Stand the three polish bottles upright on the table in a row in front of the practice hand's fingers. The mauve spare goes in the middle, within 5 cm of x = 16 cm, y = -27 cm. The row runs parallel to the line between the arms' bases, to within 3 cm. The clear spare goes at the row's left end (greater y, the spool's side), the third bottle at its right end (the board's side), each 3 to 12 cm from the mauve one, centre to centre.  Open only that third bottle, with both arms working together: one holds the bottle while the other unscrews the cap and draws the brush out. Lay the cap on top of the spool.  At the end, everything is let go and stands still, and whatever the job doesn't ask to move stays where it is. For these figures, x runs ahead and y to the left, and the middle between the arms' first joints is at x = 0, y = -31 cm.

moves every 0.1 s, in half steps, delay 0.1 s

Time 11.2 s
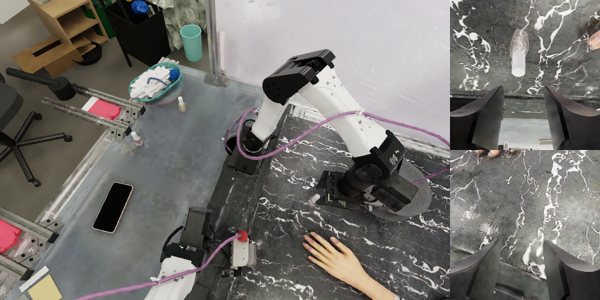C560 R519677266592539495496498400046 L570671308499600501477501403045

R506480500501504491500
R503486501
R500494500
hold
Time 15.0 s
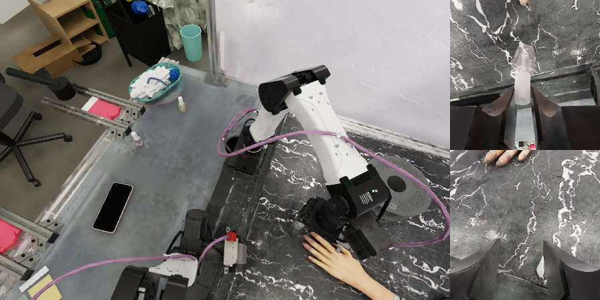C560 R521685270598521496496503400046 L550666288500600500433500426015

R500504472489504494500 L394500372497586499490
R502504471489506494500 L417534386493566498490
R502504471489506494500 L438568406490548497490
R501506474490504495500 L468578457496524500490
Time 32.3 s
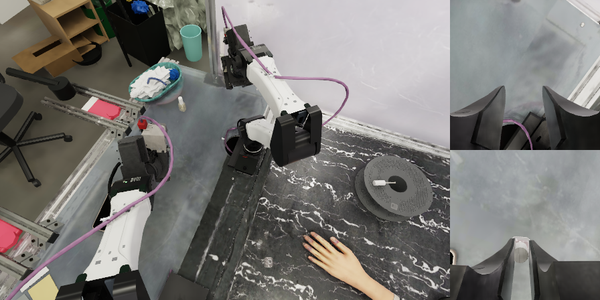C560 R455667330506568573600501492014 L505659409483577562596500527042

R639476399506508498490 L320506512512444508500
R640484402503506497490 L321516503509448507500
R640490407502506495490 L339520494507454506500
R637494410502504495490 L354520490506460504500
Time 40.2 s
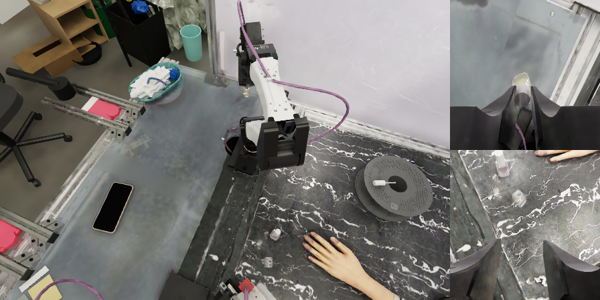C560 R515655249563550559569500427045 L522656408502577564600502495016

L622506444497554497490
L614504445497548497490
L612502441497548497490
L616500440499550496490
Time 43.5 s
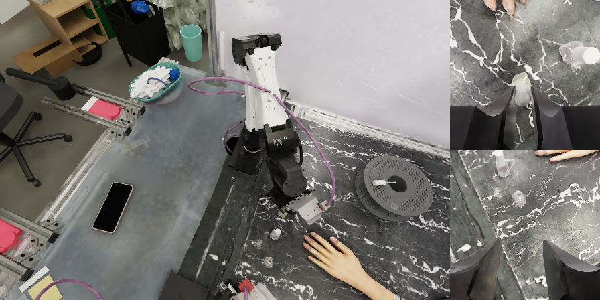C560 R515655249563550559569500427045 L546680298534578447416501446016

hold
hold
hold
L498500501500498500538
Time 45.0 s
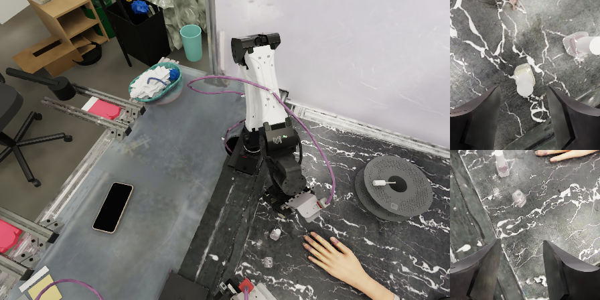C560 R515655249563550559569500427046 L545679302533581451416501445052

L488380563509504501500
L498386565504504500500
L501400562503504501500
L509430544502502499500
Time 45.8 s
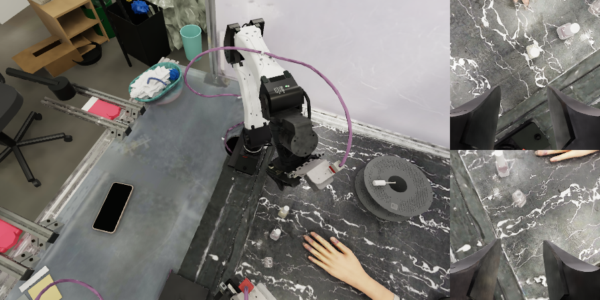C560 R515655249563550559569500427046 L545654309535578447417499444052

L502486506
L502484506
L501484504
L503486503
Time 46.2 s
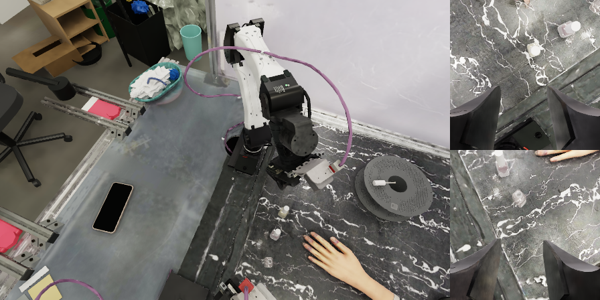C560 R515655249563550559569500427046 L545654310535578448417499444052

L501492502
hold
hold
hold
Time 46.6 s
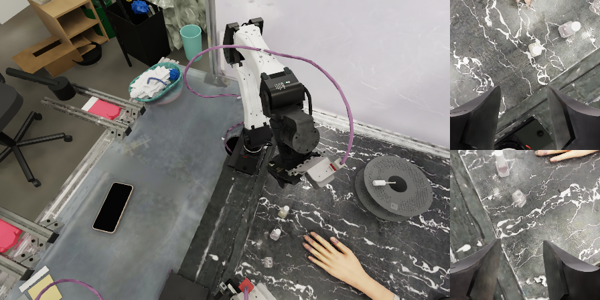C560 R515655249563550559569500427046 L546652310535578448417500445052

hold
hold
hold
hold
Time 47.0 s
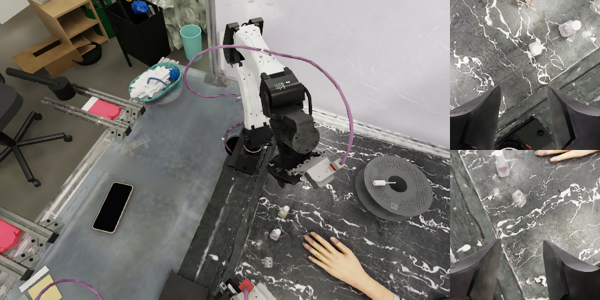C560 R515655249563550559569500427046 L546652310535578448417501445052

hold
hold
hold
hold
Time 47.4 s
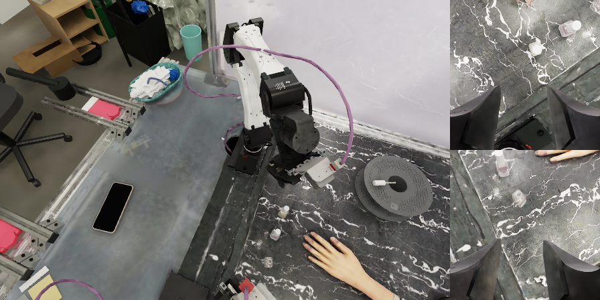C560 R515655249563550559569500427046 L546652310535578448417501445052

hold
hold
hold
hold
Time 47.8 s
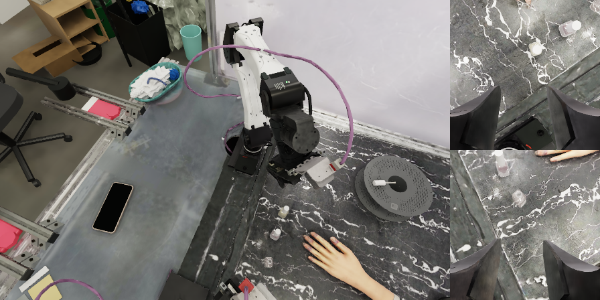C560 R515655249563550559569500427046 L546652310535578448417501445052

done
